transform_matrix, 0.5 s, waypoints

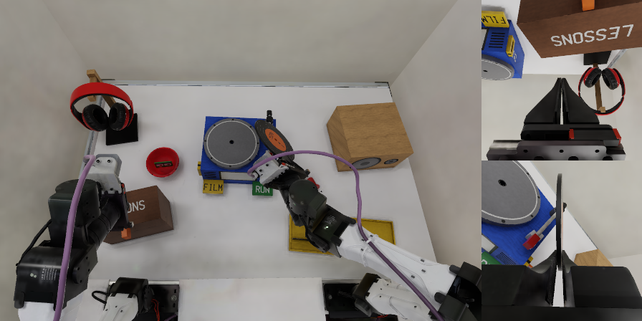R 346 -80 213, 93 28 -22, 35 -63 70, 5. L 204 300 258, 70 1 -71, -2 100 -1, 0. Camera 35 49 887, 41 -2 -91, -1 -100 2
right matrix: -0.062 0.350 0.935 0.346 0.726 -0.627 0.283 -0.080 0.685 0.696 -0.215 0.213; gripper: 0.005
left matrix: -0.709 -0.016 0.705 0.204 -0.016 1.000 0.007 0.300 -0.705 -0.006 -0.709 0.258; gripper: 0.000

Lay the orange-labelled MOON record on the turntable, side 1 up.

right matrix: -0.144 0.078 0.986 0.332 0.984 -0.096 0.152 0.022 0.106 0.992 -0.063 0.220; gripper: 0.000
left matrix: -0.709 -0.016 0.705 0.205 -0.016 1.000 0.007 0.300 -0.705 -0.006 -0.709 0.258
